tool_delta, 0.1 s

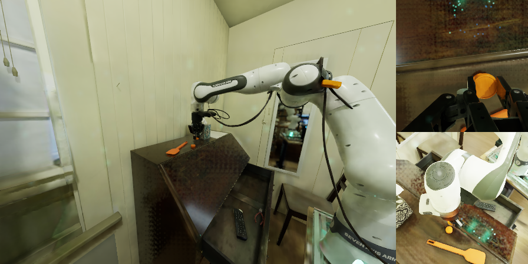R -2 182 733, 2 100 -1, -67 1 -74, 30. Camera 642, 1 19 98, 100 -4 0

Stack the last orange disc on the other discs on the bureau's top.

R477503521499499501470
